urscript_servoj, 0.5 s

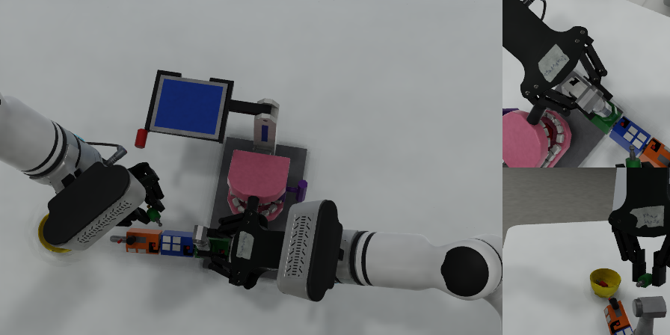R joints 23 109 -120 -81 81 45 -70, 309 69 119, 18 82 -54, 98 -18 6, 16. L joints -52 -70 137 77 -102 -63 114, 343 144 143, -1 -39 -92, -60 74 -31, 11. Camera 91 13 1029, 33 1 -94, 3 -100 0
servoj([0.3969, 1.9054, -2.1007, -1.4100, 1.4195, 0.7844, -1.2261]) # right
rq_move(191) # right
servoj([-0.9035, -1.2275, 2.3932, 1.3418, -1.7886, -1.1002, 1.9845]) # left
rq_move(210) # left

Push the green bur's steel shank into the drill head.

rq_move(255) # right
servoj([-0.9335, -1.2945, 2.3228, 1.2332, -1.8235, -1.1469, 2.3964]) # left
rq_move(255) # left
